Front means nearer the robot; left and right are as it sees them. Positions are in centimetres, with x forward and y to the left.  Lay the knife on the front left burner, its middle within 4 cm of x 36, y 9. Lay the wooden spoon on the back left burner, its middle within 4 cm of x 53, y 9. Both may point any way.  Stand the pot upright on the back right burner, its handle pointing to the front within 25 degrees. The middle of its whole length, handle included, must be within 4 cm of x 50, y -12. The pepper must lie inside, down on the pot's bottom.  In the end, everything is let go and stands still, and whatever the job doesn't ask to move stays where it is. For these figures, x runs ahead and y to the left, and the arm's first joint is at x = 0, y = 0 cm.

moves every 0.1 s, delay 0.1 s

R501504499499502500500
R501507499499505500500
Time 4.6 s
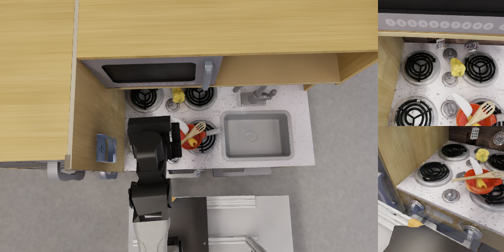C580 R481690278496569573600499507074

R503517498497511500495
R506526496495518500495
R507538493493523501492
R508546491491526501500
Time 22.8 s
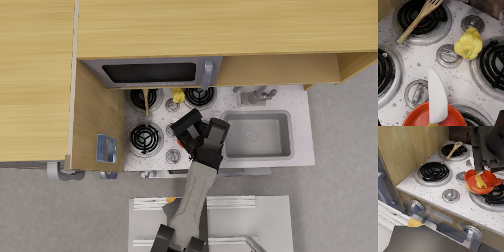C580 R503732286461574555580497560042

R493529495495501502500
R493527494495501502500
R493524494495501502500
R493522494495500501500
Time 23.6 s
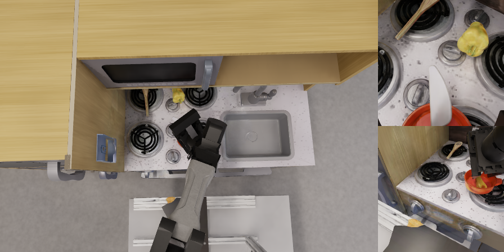C580 R502738286460575554580499560042

R500503500
hold
R500498501
hold
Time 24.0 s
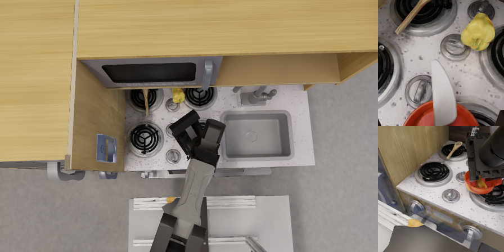C580 R501740285461575553581500559042

hold
hold
R500499499500500500460
R500499500500500500460
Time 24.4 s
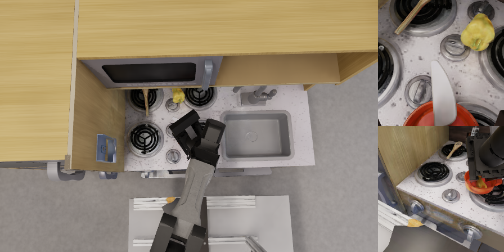C580 R501740285461575553581501559029

R500499500500500500472
R500499500500500500484
R500499500500500500484
R500499500500500500484
R499493500
R499487501
R495472502
R492458502499501499490
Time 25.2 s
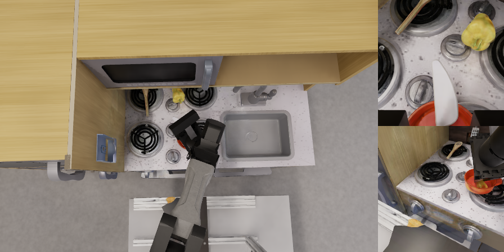C580 R501740285460576552580501559017

R481452501498504497490
R472454498496508496490
R474469493494508497490
R472484489491512497490
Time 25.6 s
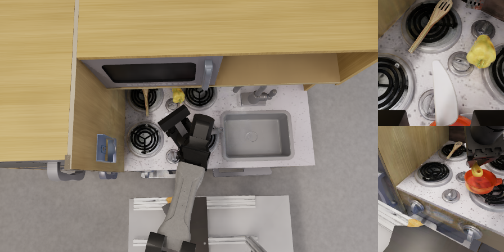C580 R494729286463577552581499559017

R472493488489515496490
R471495488490515495490
R467500488491515496490
R470506489491516496490
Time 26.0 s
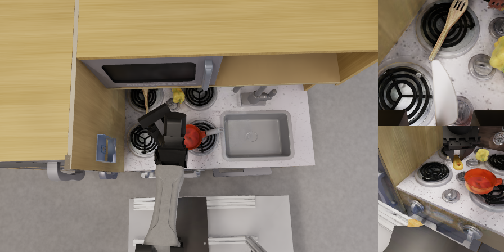C580 R481728283470583548585500552017

R473510489491516496490
R475516490492515496490
R480520492492514496490
R485524493493512497490
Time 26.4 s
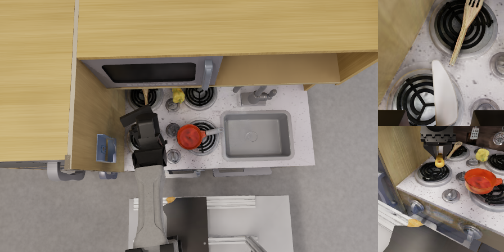C580 R470729281478587545590500544017

R490522496494510497490
R495519499497508498490
R497516502498506499490
R498515503499504500490
